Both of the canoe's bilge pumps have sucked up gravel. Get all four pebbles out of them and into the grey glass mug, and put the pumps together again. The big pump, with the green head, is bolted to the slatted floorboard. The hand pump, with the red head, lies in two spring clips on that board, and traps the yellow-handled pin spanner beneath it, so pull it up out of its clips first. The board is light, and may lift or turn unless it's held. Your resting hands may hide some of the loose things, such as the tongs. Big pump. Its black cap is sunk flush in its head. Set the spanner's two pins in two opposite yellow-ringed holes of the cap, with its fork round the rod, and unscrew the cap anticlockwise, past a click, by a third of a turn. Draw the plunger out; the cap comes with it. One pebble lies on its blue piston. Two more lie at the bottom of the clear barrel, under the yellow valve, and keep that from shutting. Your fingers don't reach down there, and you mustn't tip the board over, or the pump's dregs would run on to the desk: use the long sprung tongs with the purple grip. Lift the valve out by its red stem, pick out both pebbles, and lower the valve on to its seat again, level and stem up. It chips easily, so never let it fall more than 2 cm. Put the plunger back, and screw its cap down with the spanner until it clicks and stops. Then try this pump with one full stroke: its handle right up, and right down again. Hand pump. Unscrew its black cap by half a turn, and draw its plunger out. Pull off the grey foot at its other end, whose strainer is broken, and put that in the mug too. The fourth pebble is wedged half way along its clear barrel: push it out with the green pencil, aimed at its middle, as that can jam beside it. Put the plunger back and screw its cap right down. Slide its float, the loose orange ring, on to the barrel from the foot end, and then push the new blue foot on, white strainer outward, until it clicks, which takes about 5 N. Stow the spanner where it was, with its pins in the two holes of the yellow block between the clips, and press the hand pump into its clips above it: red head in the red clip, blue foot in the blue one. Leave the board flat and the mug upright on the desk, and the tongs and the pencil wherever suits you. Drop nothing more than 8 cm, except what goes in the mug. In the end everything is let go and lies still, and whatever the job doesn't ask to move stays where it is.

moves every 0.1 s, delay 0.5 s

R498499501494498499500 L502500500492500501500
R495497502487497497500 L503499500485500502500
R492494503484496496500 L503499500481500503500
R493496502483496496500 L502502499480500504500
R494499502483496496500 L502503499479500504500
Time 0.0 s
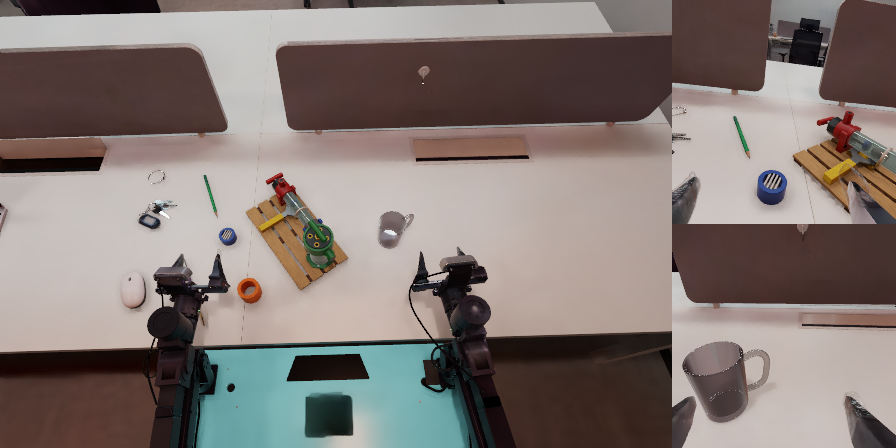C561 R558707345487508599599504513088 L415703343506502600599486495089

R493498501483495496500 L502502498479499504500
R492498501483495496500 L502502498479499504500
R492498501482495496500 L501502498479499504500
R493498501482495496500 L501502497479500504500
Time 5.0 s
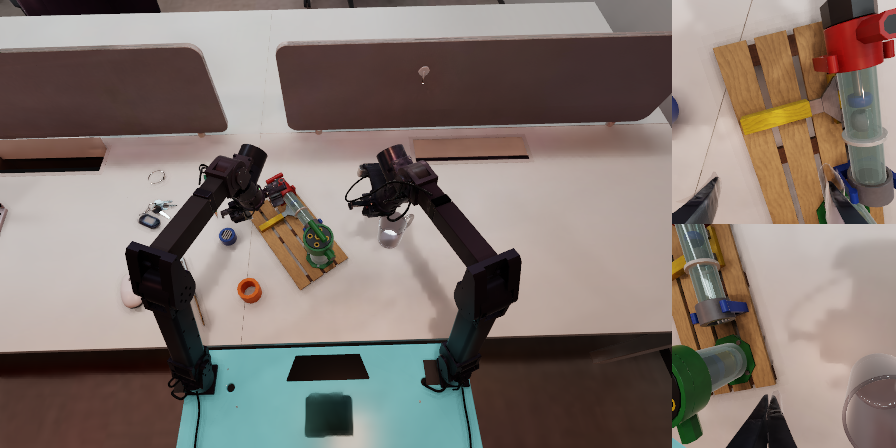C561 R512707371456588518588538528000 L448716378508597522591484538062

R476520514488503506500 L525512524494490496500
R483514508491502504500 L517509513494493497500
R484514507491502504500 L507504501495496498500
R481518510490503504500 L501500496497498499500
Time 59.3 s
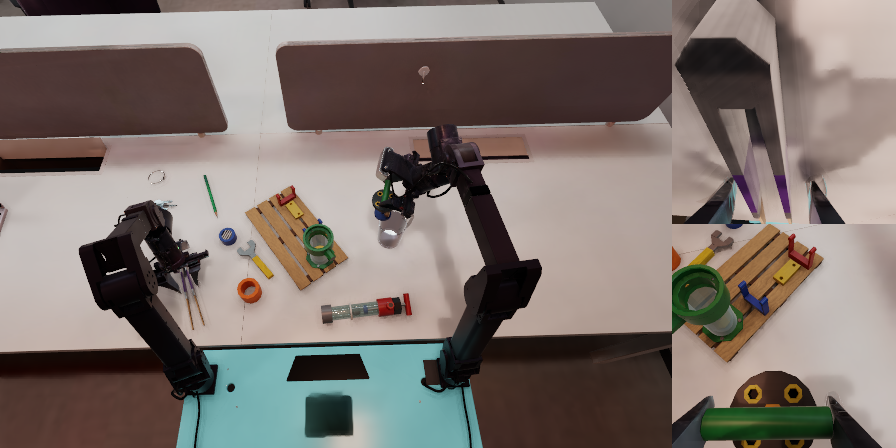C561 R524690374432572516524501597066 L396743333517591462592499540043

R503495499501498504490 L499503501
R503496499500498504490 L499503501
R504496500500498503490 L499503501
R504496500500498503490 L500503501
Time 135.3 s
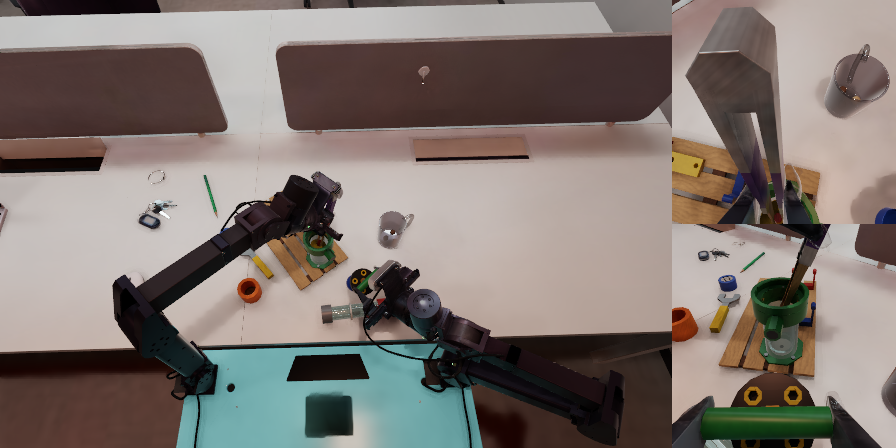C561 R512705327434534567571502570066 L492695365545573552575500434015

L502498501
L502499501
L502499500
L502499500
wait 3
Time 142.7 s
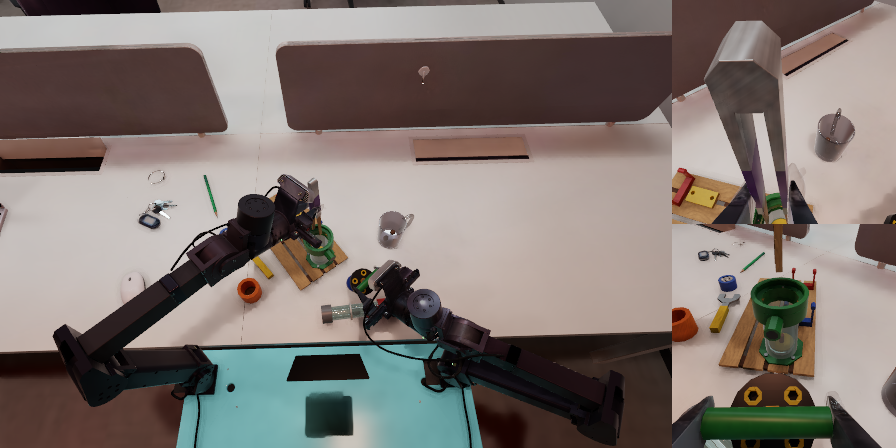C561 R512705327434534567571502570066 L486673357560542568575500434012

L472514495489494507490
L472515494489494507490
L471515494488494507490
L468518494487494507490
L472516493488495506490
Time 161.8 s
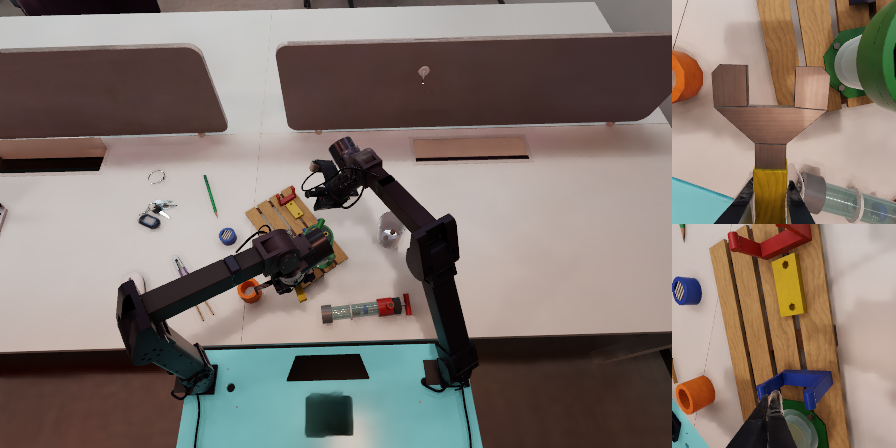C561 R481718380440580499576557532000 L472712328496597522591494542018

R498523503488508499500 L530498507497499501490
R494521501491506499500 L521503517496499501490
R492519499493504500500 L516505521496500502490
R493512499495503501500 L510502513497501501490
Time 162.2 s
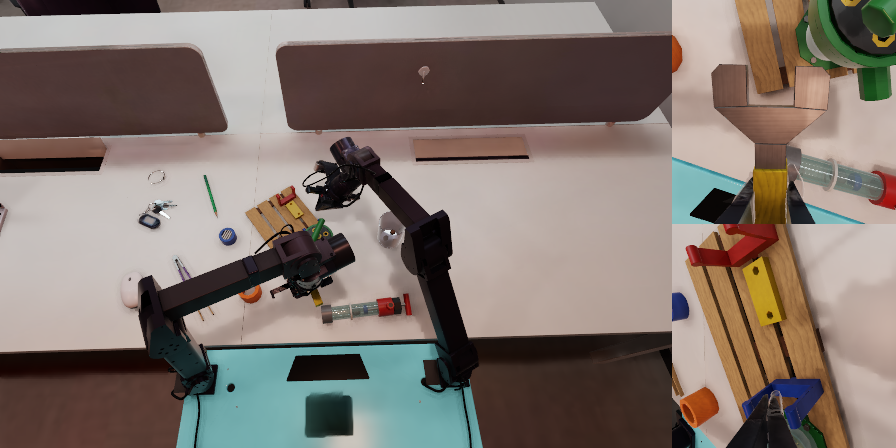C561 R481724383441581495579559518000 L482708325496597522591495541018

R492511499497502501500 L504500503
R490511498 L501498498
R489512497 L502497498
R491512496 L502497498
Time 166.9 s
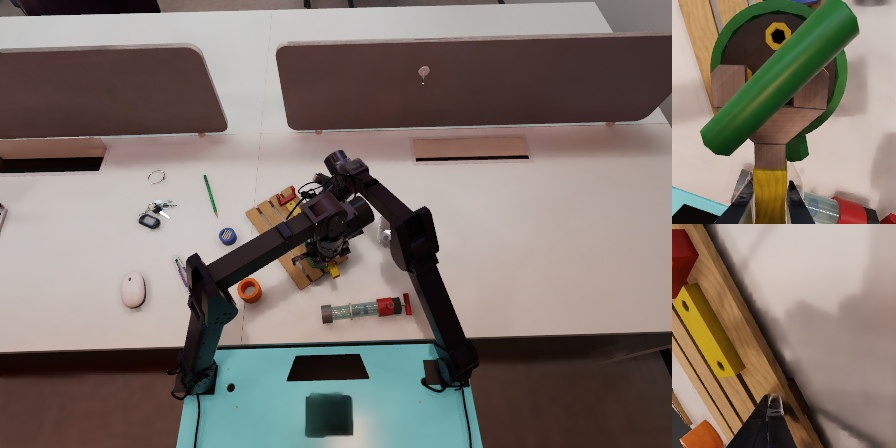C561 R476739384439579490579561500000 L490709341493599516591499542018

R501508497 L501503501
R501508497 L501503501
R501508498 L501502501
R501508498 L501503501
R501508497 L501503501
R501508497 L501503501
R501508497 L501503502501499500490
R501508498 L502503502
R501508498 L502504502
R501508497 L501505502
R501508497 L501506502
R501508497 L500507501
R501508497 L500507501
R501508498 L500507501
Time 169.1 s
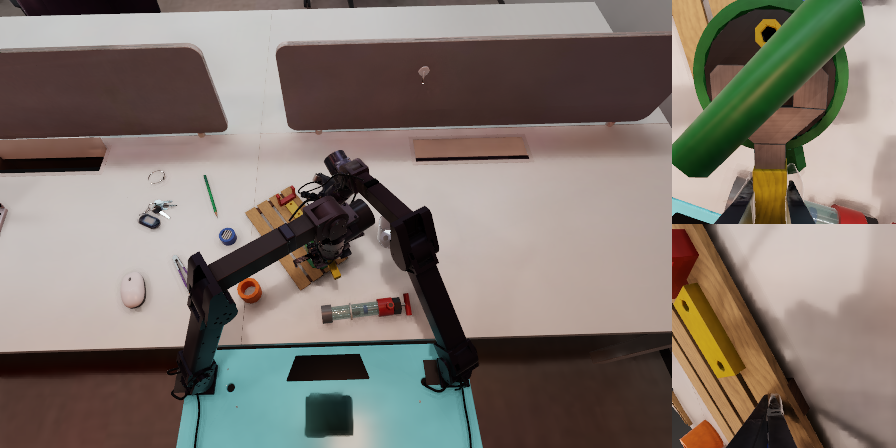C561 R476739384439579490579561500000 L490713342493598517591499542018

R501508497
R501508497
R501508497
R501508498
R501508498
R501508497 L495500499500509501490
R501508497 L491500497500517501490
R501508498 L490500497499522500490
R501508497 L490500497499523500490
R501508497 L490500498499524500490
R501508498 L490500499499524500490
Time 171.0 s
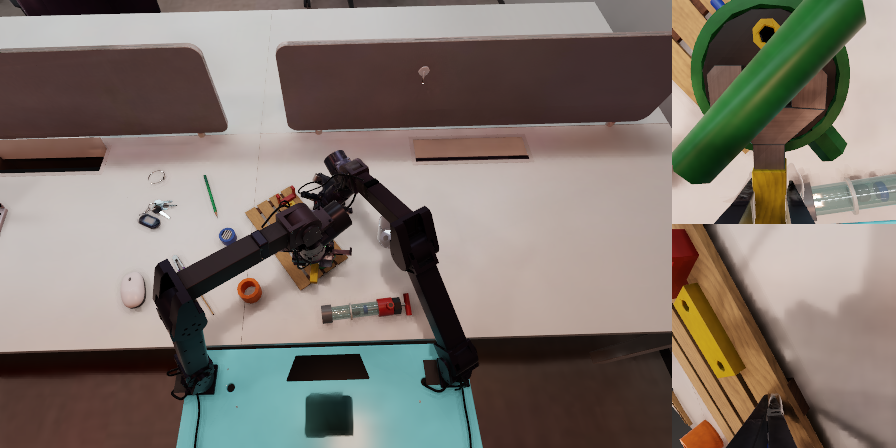C561 R476739384439579490579561500000 L482713341503598518599499490018

R501507498 L491500506500524500490
R501507497 L491500506500523500490
R501508497 L492500507500523501490
R501508498 L492500508500524501490
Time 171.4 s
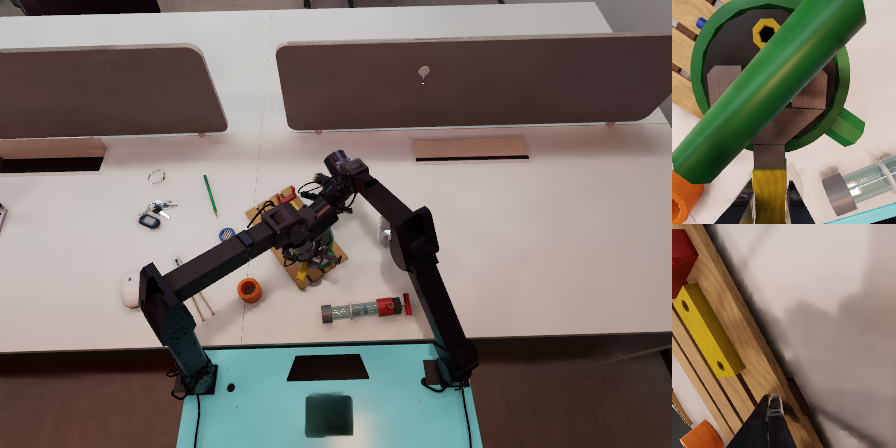C561 R476739384439579489579561500000 L478713342508598516591499460018

R501507498 L493500508500524501490
R501507498 L493500509500524501490
R501507498 L494500509501524501490
R501507498 L495500510501524500490
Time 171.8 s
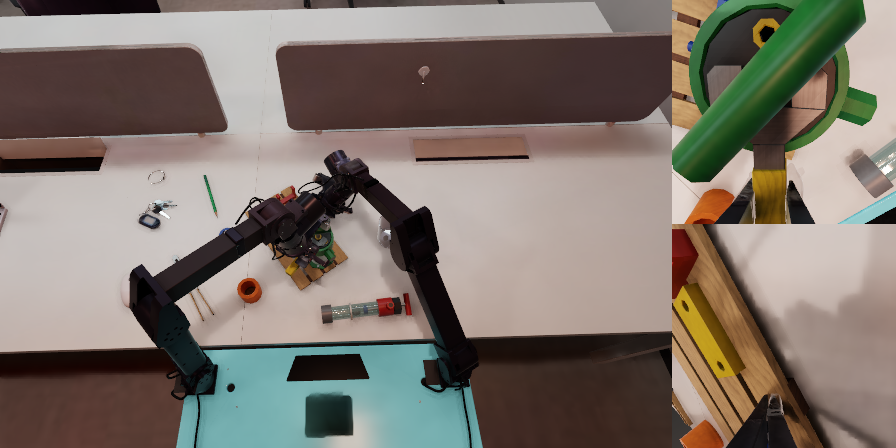C561 R476739384439579490579561500000 L474713344512598513577499436018

R501508497 L496500511500524500490
R501508498 L496500511500524501490
R501507498 L497500511501524501490
R501507498 L498500511501524500490
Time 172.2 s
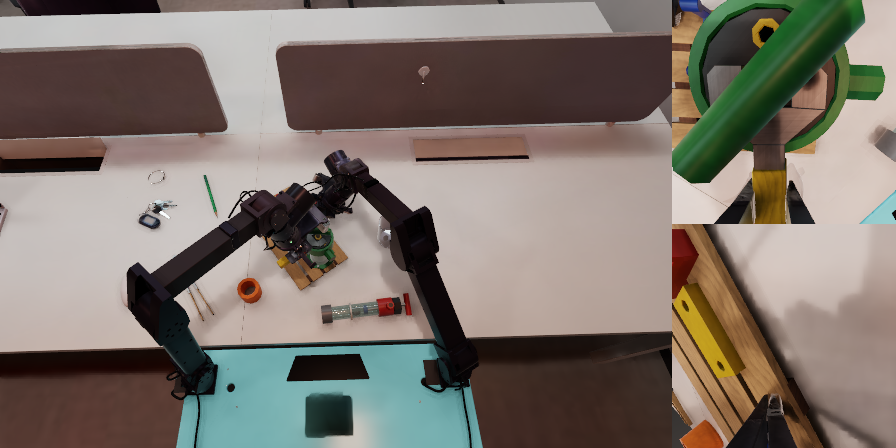C561 R476739384439579489579561500000 L472714347515598509557499418018

R501507498 L499500512501524500490
R501507498 L499500512500524500490
R501508497 L501500512500524500490
R501508498 L501500512501524500490
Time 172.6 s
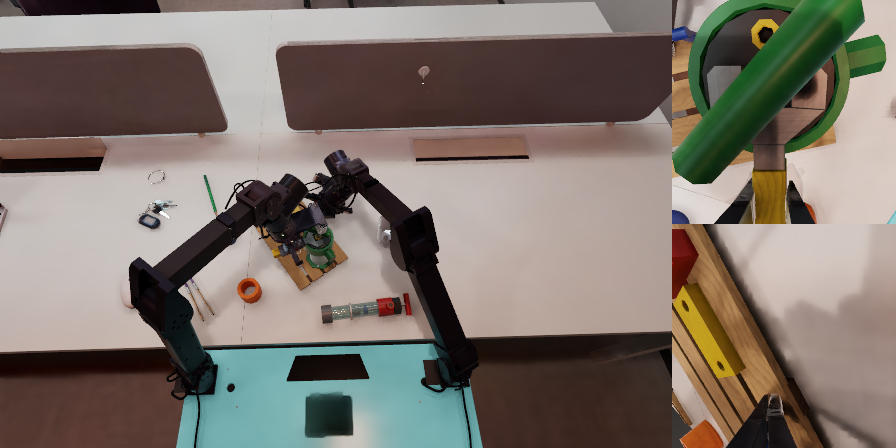C561 R476739384439579489579561500000 L470714351517598505535499406018

R501507498 L502500512501523500490
R501507498 L503500510501522500490
R501507498 L502500507501516500490
R501507498 L503500506500515500490
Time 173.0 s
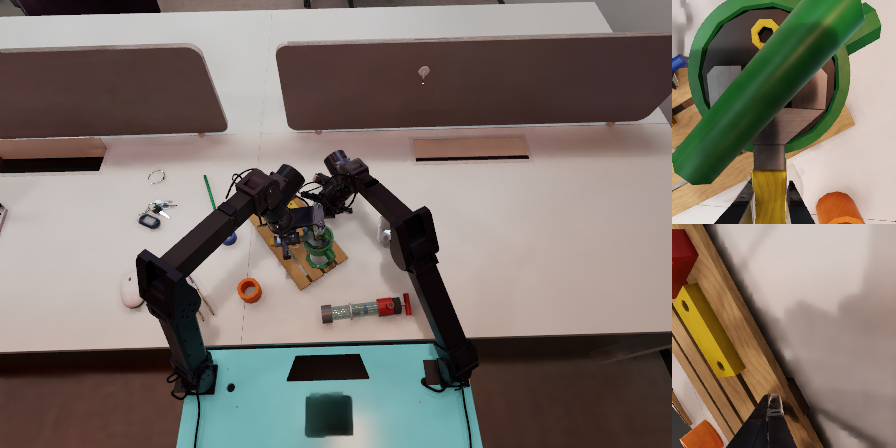C561 R476739384439579489579561500000 L469714355517598499505499400018

R501507498 L503500508500515500490
R501507498 L503500508500516499490
R501508497 L503500505501511499490
R501507498 L503500503501507499490
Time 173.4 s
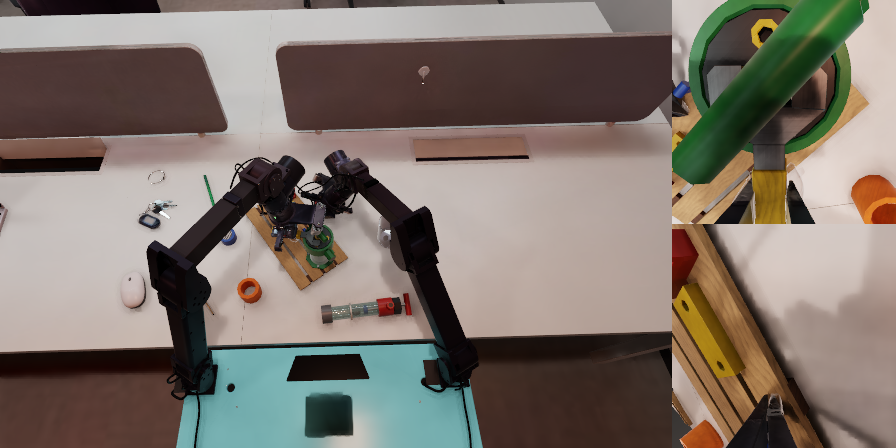C561 R476739384439579489579561500000 L470714359516599496483499402018

R501508498 L502500503502506499490
R501508498 L502500503502505499490
R501507497 L502500501502502499490
R501507498 L501499500502499499490
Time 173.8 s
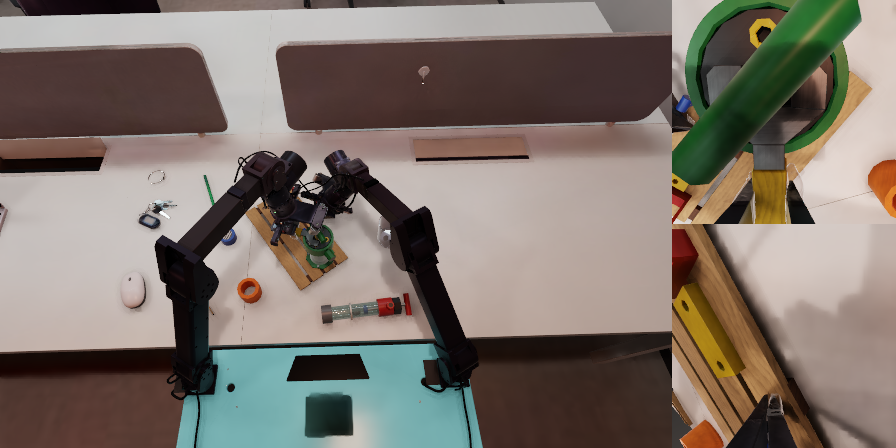C561 R476739384439579489579561500000 L470714360515599493469498405018

R501508498
R501507497
R501507498
R501507498
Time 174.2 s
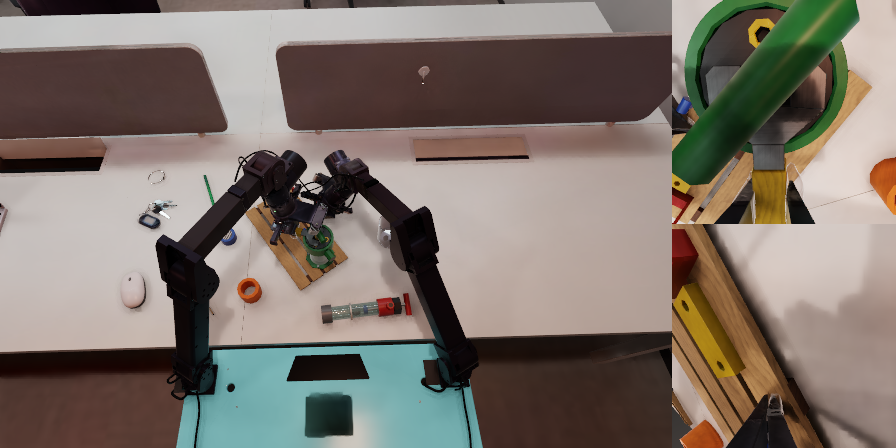C561 R476739384439579489579561500000 L470714361515599492468498405018

R501507498
R501507498
R501507498
R501508498
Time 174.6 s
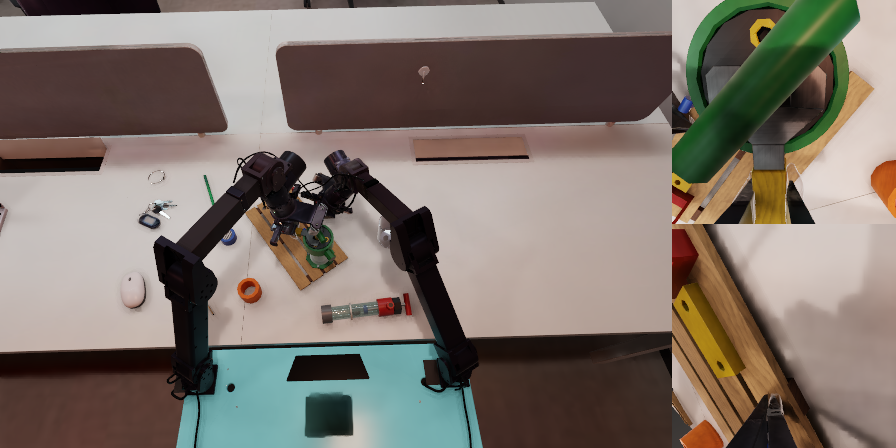C561 R476739384439579490579561500000 L470714361516598494469499405018

R501508497
R501507498
R501507498
R501508497
R501508498
R501507498 L500499499500499501490
R501507498 L500499498501497503490
R501508497 L499492498500498502490
R501507498 L499486499
R507494498 L493489500
R514481499 L486498502
R520469499 L482501503
R514470500 L489499501
R518469495504496500540 L488498501
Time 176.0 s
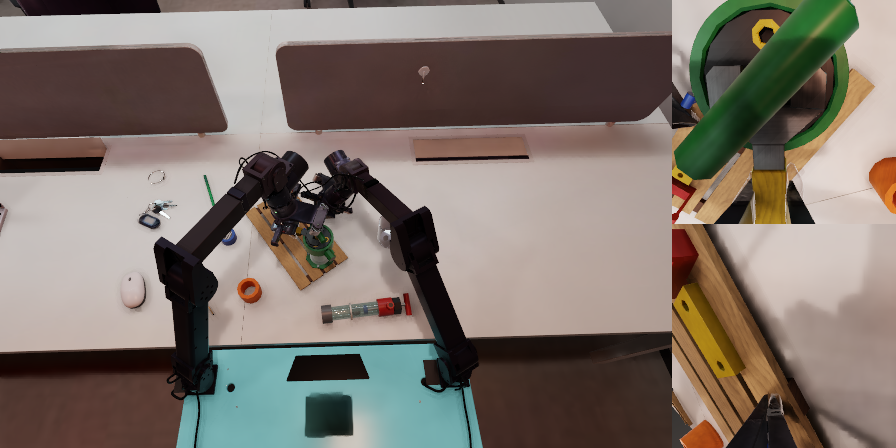C561 R476739384439579490579561500000 L470712361514599496470500405018

R523469488507493497540 L484498502
R526466485508491496540 L481498504
R527468484510489496528 L481501507499496499490
R528472481509488496515 L483504509499492499490
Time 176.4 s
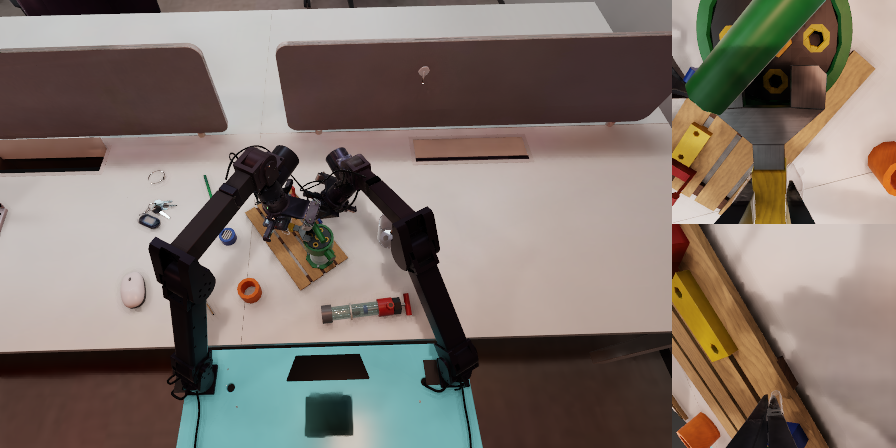C561 R480736384443581488582557499000 L464711363513599495472499404018

R526475482509489496506 L486505510499490499490
R525476479509488496500 L493507511500487499490
R524478476509486495500 L500510511499484499490
R519482480507488496500 L503510509499485499490
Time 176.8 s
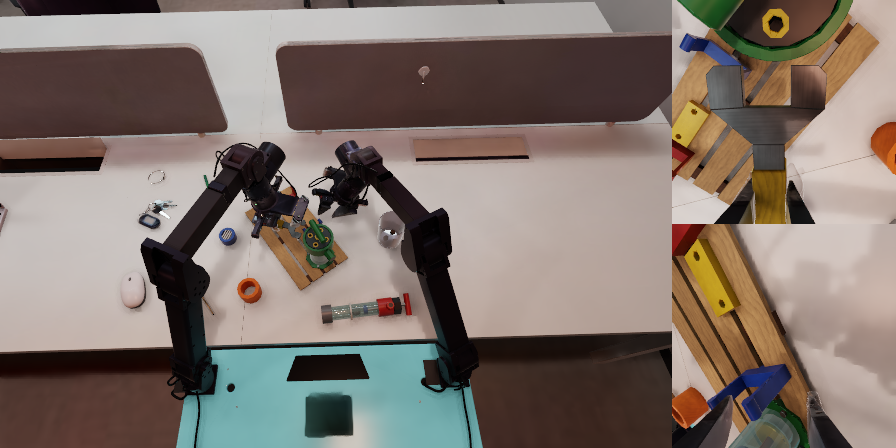C561 R490726379450586490585551513053 L456711365512599496473499404018

R518486477507487496500 L504511509499484498490
R519489471507484495500 L503512511499482498490
R513488478506487497500 L503510509499486499490
R512490477506486497500 L503511510499484499490
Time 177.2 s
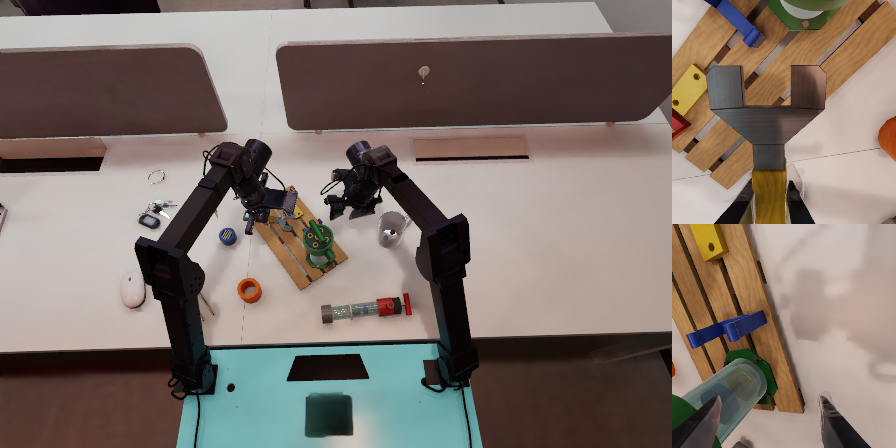C561 R500720372458591492585542531058 L451713370512599499489500401018

R515494471506484496500 L503512511499481499490
R511493477505488498500 L503510509499485498490
R509494478505487498500 L503511510499484498490
R511497472506483496500 L503513512499481498490
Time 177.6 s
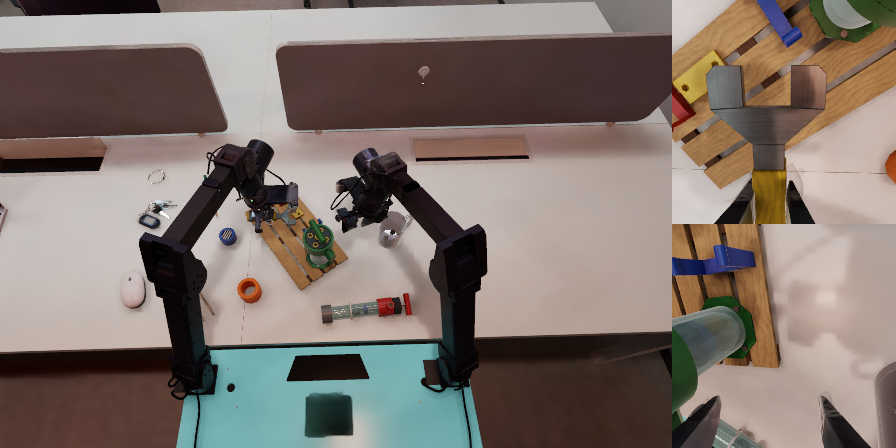C561 R507717364466594492582534546058 L452716373513599501505500400018

R511496466506479496500 L503516515499478498490
R509496467506479496500 L503516516499477498490
R506498469506479496500 L503522514500480498490
R505498470506479497500 L503527512500483498490
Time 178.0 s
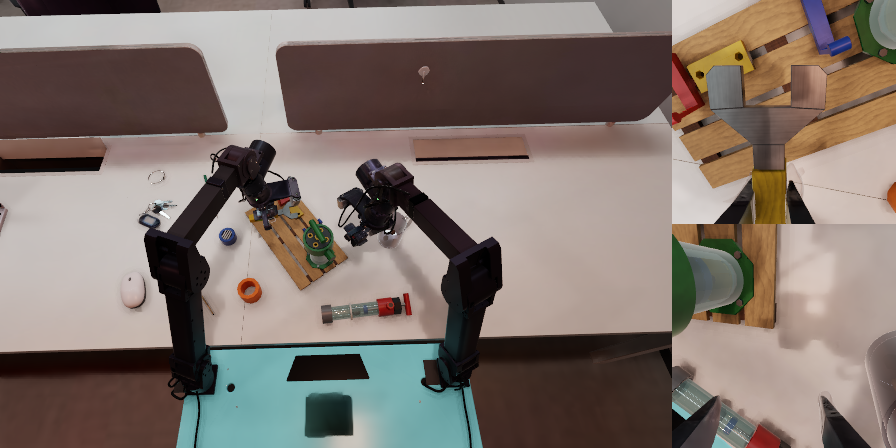C561 R512716355473596493575526561058 L452719377512599504525501403018

R503498472505478497500 L503530507500490498490
R501498473504478497500 L503530504500495498490
R499499473503478497500 L503518503
R499500474503479498500 L503507503
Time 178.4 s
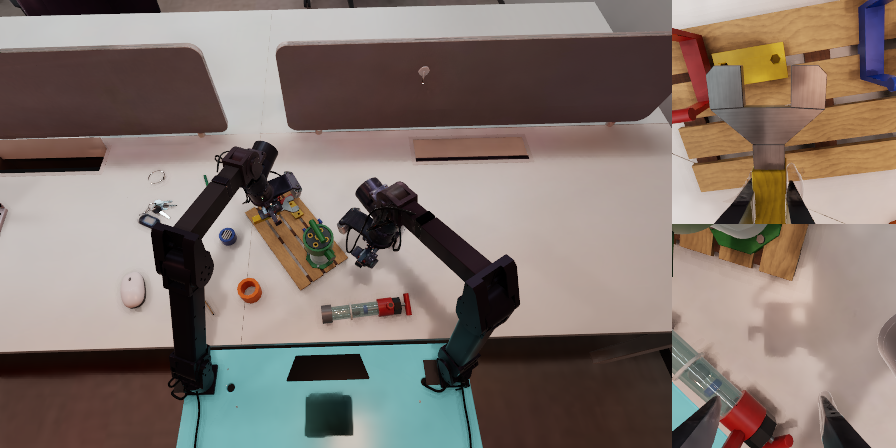C561 R517717343482598493558516580058 L452725381512599506548500412018

R499499484502487499500 L502501502
R498498486501488499500 L502501500
R498499485501488499500 L502501500
R498499482501487500500 L503501500
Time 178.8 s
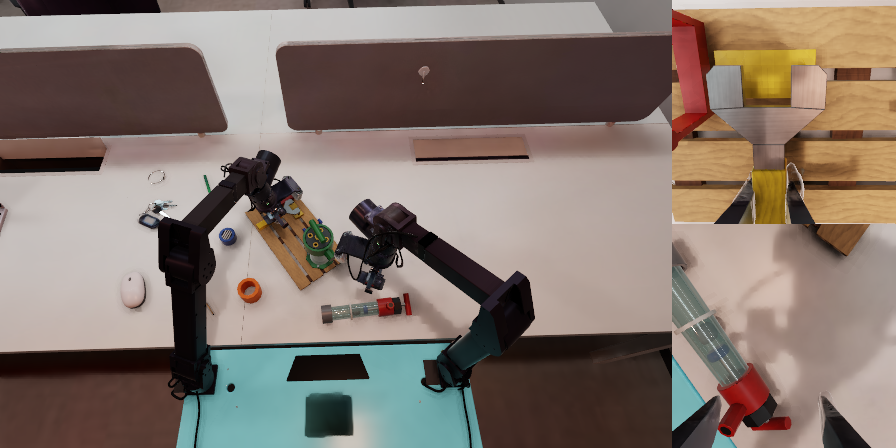C561 R518718332490599496534507594058 L452736383511599508558500419018

R500498489500492500500 L503501500
R499497492500494500500 L502501500
R499498491500494500500 L502501500
R499498489500493500500 L503501500
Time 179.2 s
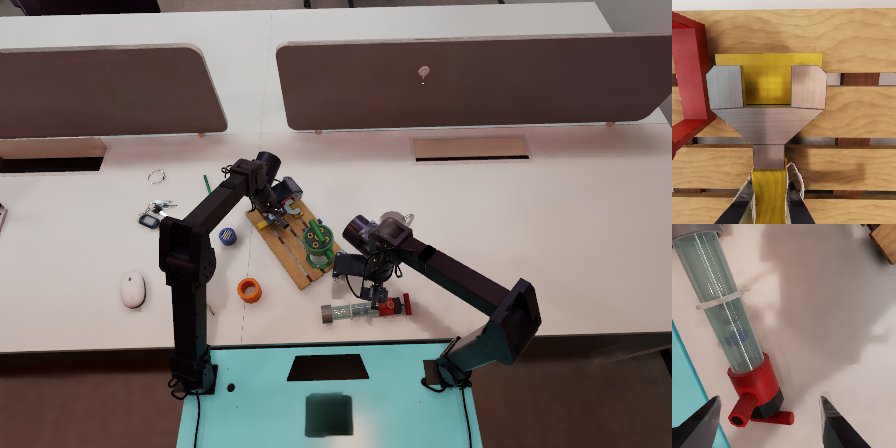C561 R518718326495600497514503599058 L452736384511599509559500419018

R500498490500494500500 L503501500
R500498490500494500500 L502501500
R500499490500494500500 L502500500
R500498492499496501500 L502501500
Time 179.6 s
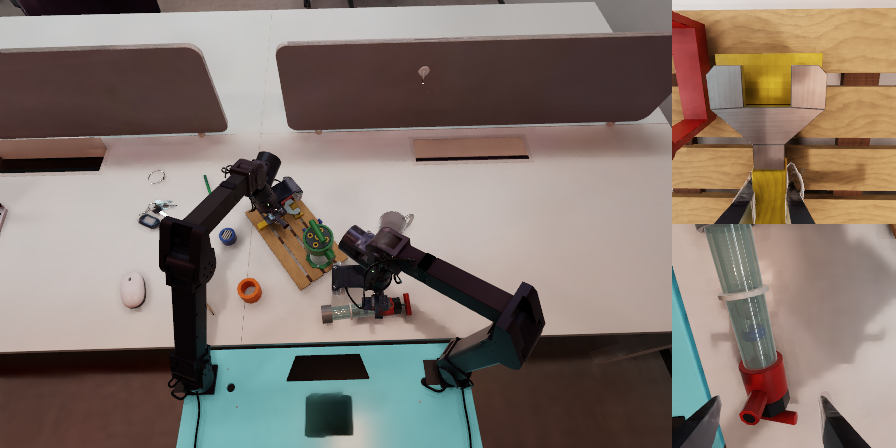C561 R518719322497600499503502600058 L452737384511599509559500419018

R500498496 L502501500
R500497498 L503500500
R500497498 L503501500
R500497498 L502501500
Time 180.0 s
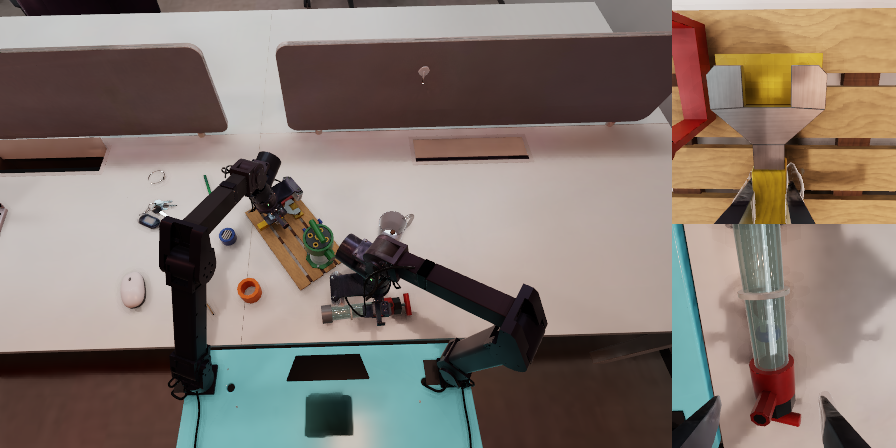C561 R517719318498600499494501600058 L452737384511599509559500419018

R500497498 L502501500
R500498498 L503501500
R500498498 L503501500
R500498499 L502501500
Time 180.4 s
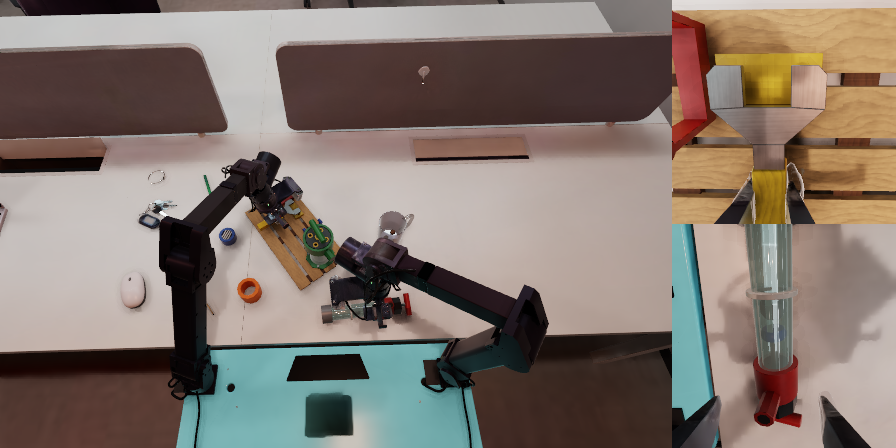C561 R517719318499600500491500600058 L452737384511599509559500419018

R500498499 L502501500
R500498498 L503500500
R500498498 L503501500
R500498498 L502501500
R500498498 L502501500
R500498498 L502502500
L501504501
L501504501
L502503501
L502503500
L502502500
L503502500
L503502499
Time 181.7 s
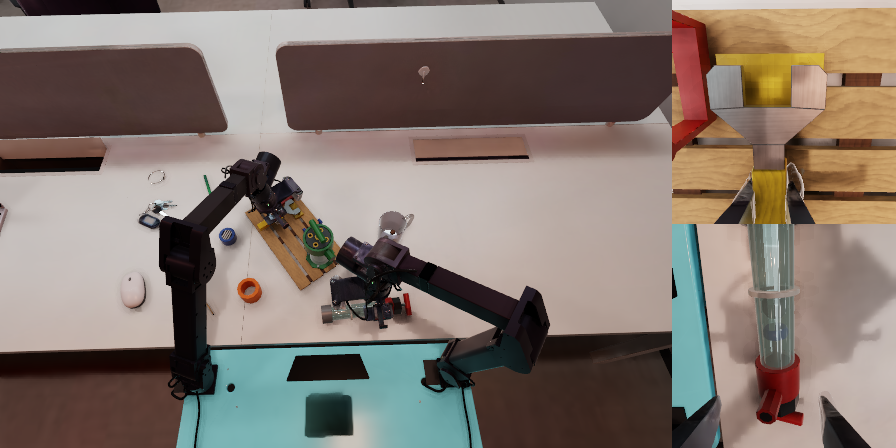C561 R518719317498600499491501600058 L452737384511599509559500419018

L502502500
L502502500
L503501500
L502501499
L502501500
L503501500
L503501500
L503501500
L502501500
L502501500
L503501499
L502501499
L502501500
L503501500
L503500500
L502500500
L502500500
L502500499
L503500499
L502500499
L502500500
L503500500
L504500499
L504500499
L503501499
L503501500
L502500500
L502500500
L503500500
L503500500
L502500499
L502501499
L502501499
L502501499
L502501499
L502501499
L502503499
L502505499
L502507500
L502507500
L501507500
L501506500
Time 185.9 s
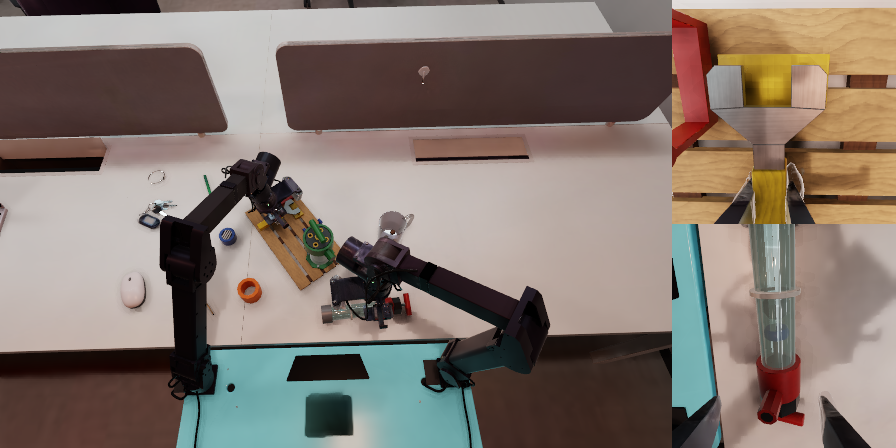C561 R518718317498600499491501600058 L452738384512599509559500419018

L501504500
L501503500
L500502499
L500502499
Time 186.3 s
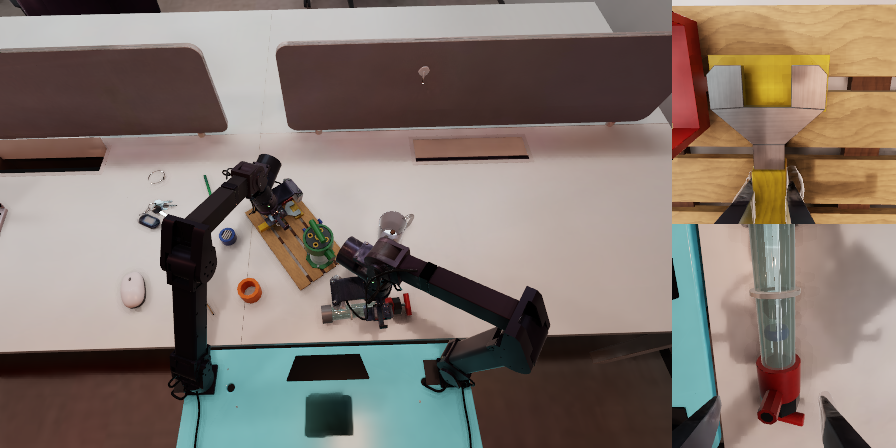C561 R518718317498600499491501600058 L452740384512599508559500419018

L499503500
L499502500
L500502499
L500503499
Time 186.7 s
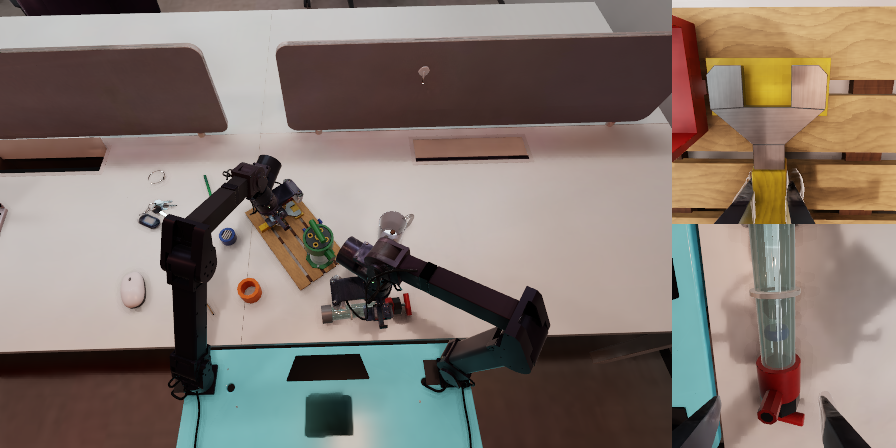C561 R518718317498600499491501600058 L453740384513599509559499419018

L500503499
L500502499
L499502500
L499502500
L499502499
R500515501 L500502499499500500527
R499530501500499500500 L500502500499500500527
R498536501 L500502499499500500521
R496536502
R496537503
R497533502
R497523502 L500486498
R498515502 L500471498
R499511501 L500463498
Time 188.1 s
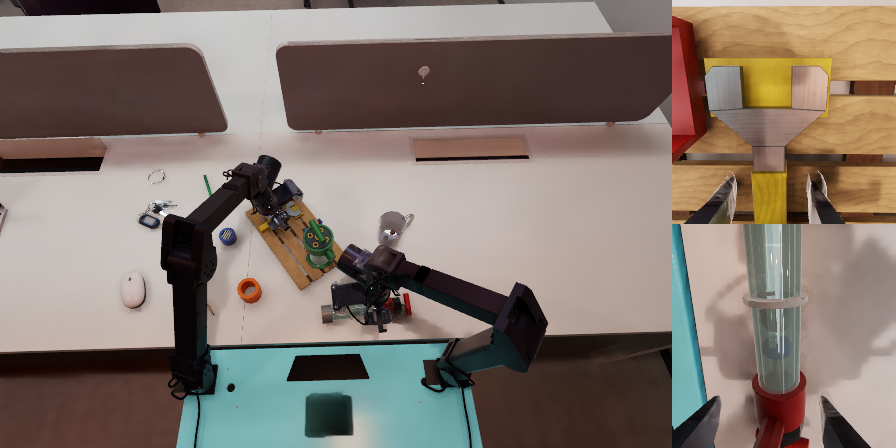C561 R518728317498600498491502600058 L453741384513599508559499419043

R500507500 L498463487502499498540
R500504500 L497467477503498496540
R500503500 L498470475504498495530
R500503500 L502474475505498493511
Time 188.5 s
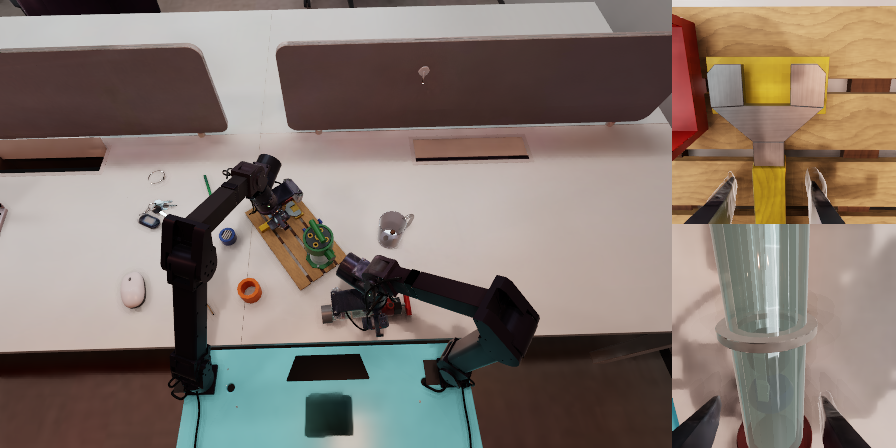C561 R517739317498600499491501600058 L453738384513599508559499419043

R501502500 L504476473506499493500
R501502499 L505476473506499493500
R501502499 L512478474506500492500
R501502499 L517481474506502491500
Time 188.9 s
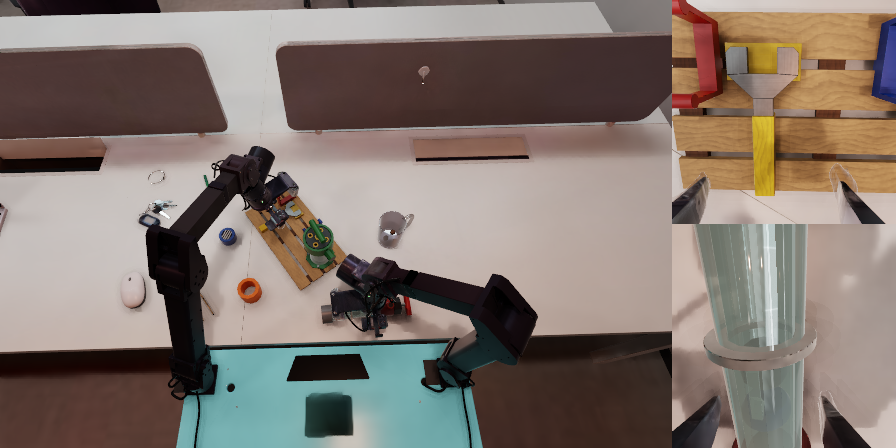C561 R517741317497600499491501600058 L452725379515598511560500420080

R501502499 L520483474506503491500
L524483478506504491500
L529484482505505491500
L531485483505505491500
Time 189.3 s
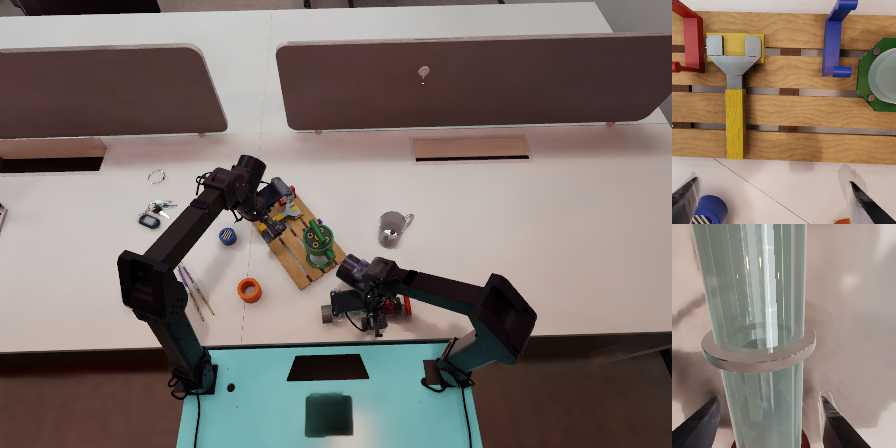C561 R517741317497600499491501600058 L453716369522596518561500421087

L533484489505505491500
L535482495505505491500
L533482499504504491500
L523488500503503493500
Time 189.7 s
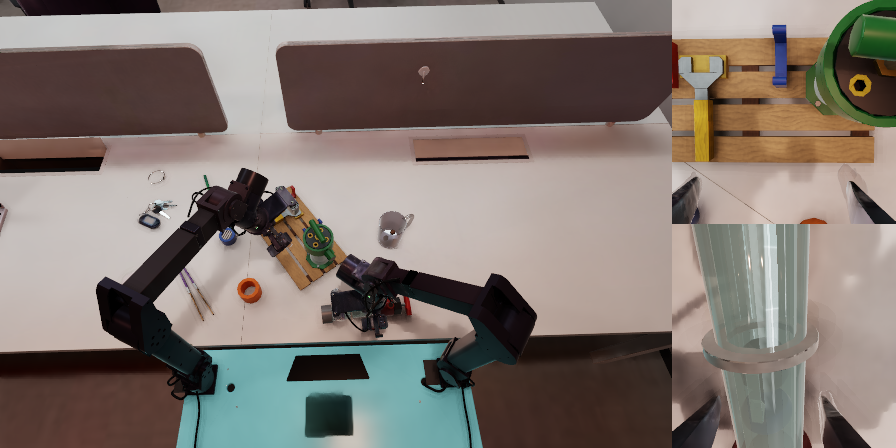C561 R517741317497600499491501600058 L461710359533592523557500418087

L519495502502502495500
L520498504502502496500
L521499504502502496500
L518498504502501496500
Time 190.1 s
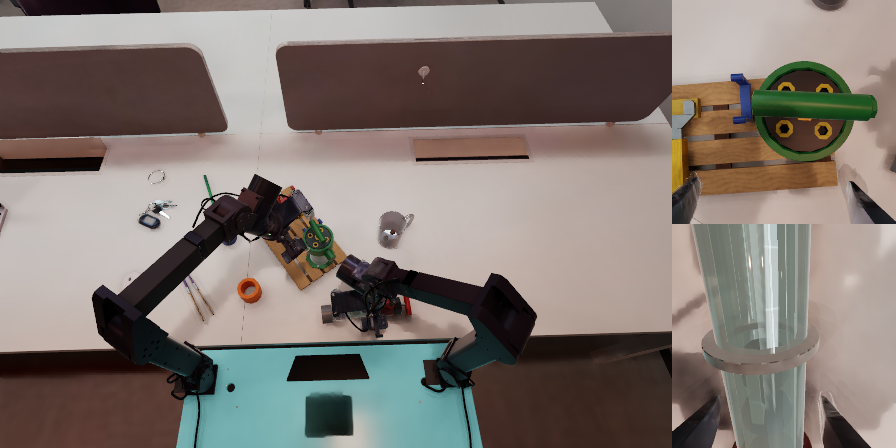C561 R517741317498600499491501600058 L473704355543587525551499414087

L511497504502501497500
L508500504
L507502504
L507504504
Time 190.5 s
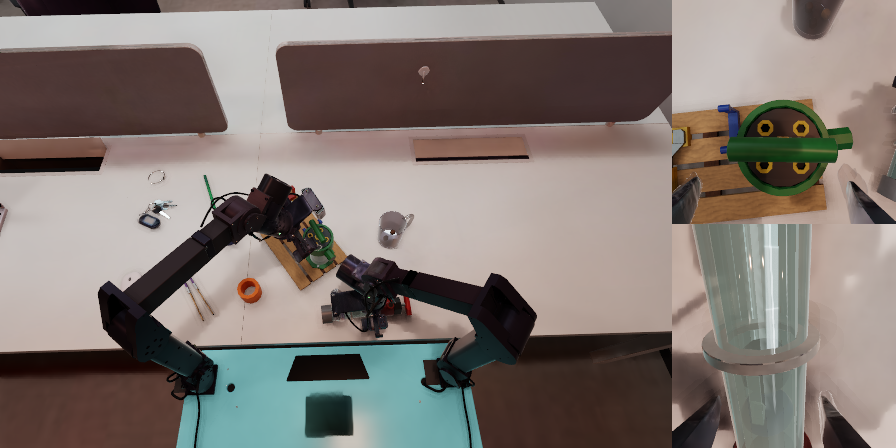C561 R517741317498600499491501600058 L481703355548584526549499413087

L507505504
L507506503
L506505503
L504503503
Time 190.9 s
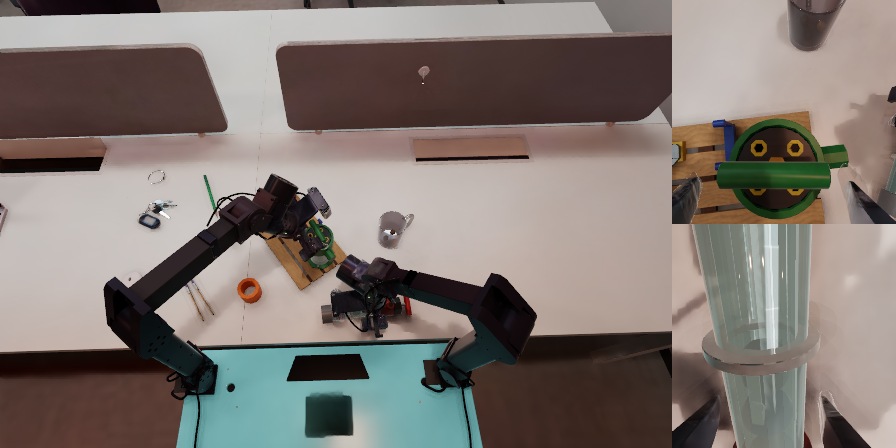C561 R517741317498600499491501600058 L484703356550582526548499412087

L502501503
L502500502
L501500502
L501500502
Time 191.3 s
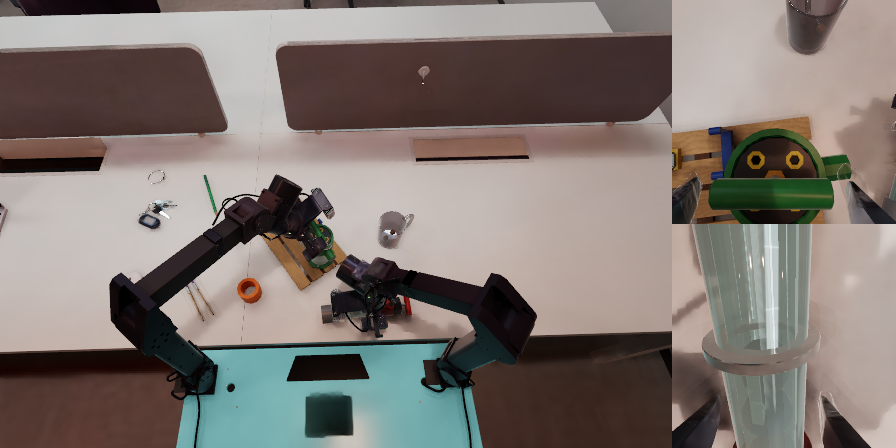C561 R517741317498600499491501600058 L486706357551582526547498412087

L502500502
L502500502
L501500502
L501500502
L501500502
L502499502
L502499502
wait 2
R500500500500499500460 L501500501500499499460
R500500500500499500460 L501500501500499499460
R500500500500500500460 L501500501500500500460
R500500500500500500466 L500500501501500500460
R500500500500500500466 L500500501501500500460
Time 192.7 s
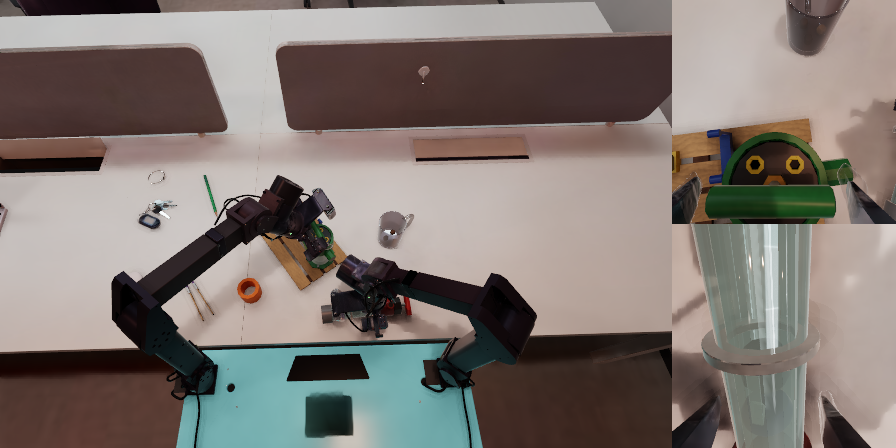C561 R517741317498600499491501600058 L486706357551582526547499412087

R500500500500500500466 L500500501501500500460
R500488500 L500493501
R500476500 L500487501
R500468500 L500481501
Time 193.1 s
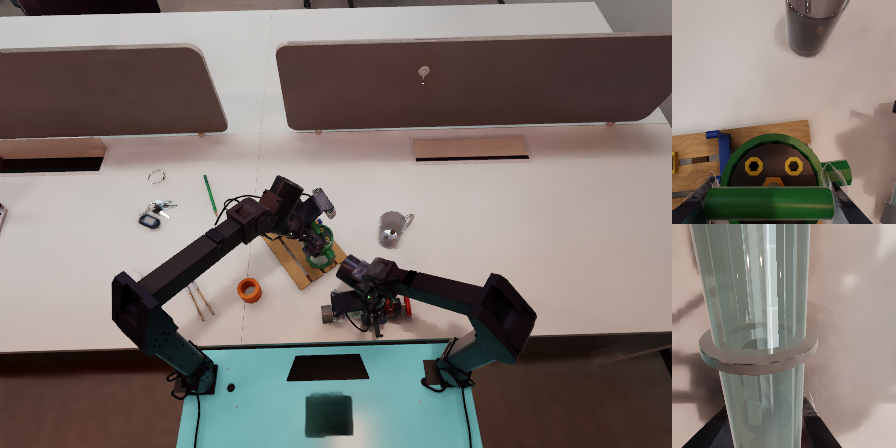C561 R517741317498600499490501599035 L487706357551582526548498412066

R500466500 L500479501
R501467498 L500479501
R501467498 L500480501
R501478499 L500486501
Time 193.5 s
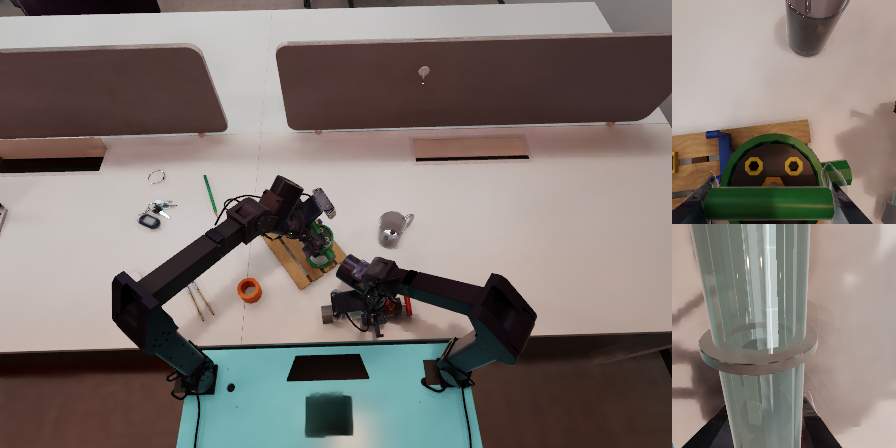C561 R517739317498600499490501599035 L487706357551582526548498412066

R501490499 L500493501
R501496500 L500496501
R499497501 L500496501
R499497501 L500496501
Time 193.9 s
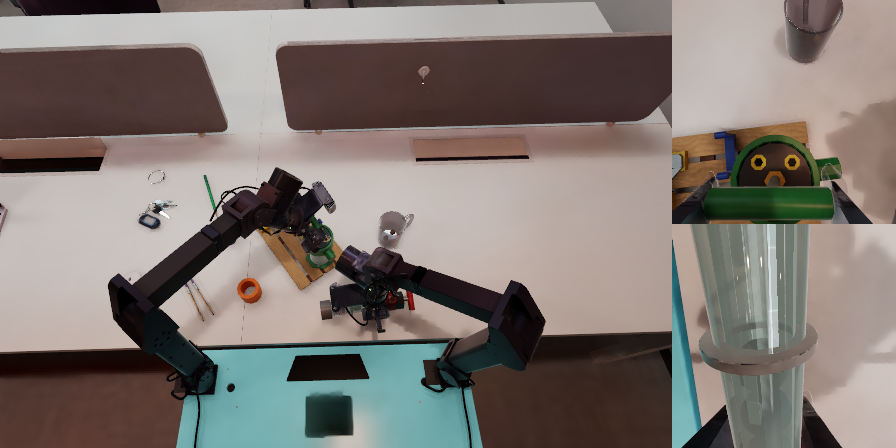C561 R517728317498600499489501599035 L487699357551582526547498412066

R499497501 L500496501
R499497501 L500496501
R499497501 L500497501
R499497501 L500497501
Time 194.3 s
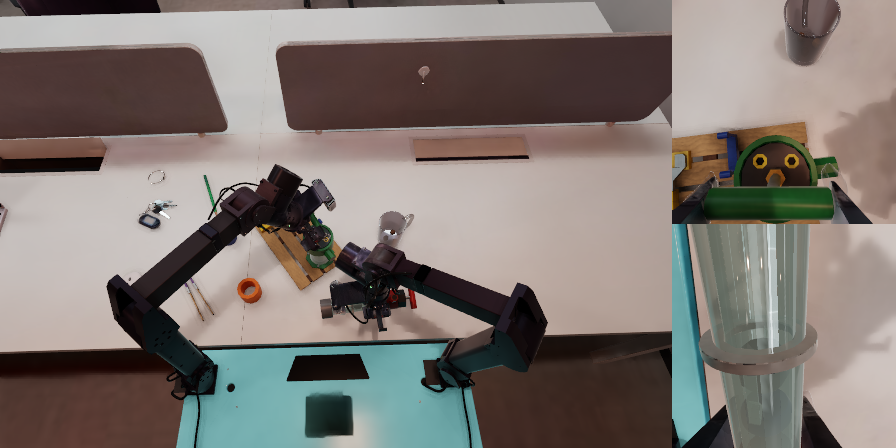C561 R518725317499600498489501599035 L487697357551582526548498412066

R499497500 L500498501
L500498501
L500498501
L500498501
L500498501
L500498501
